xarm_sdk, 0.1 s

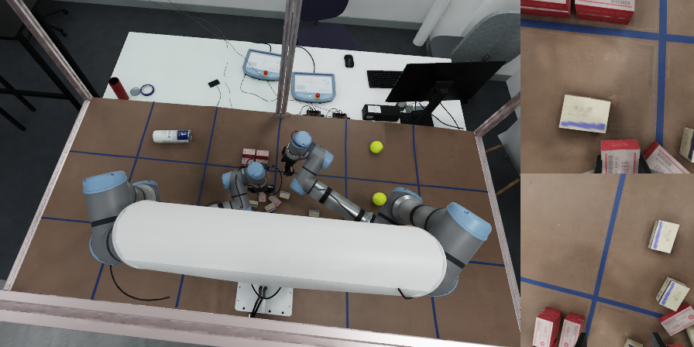R 552 -48 159, 3 17 -99, -97 -24 -7, 70. L 446 54 45, 5 -11 -99, 4 -99 11, 38. Camera -162 29 1573, 43 3 -90, 9 -100 1
right.set_servo_cartesian([552.3, -47.6, 159.1, -175.9, 8.8, -75.5])
right.set_gripper_position(675)
left.set_servo_cartesian([446.3, 53.9, 45.3, 173.5, -2.6, 2.9])
left.set_gripper_position(372)

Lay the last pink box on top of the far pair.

right.set_servo_cartesian([522.0, -32.9, 135.0, -177.1, 8.9, -49.3])
right.set_gripper_position(548)
left.set_servo_cartesian([443.6, 71.0, 78.5, 174.1, -1.1, 10.4])
left.set_gripper_position(263)
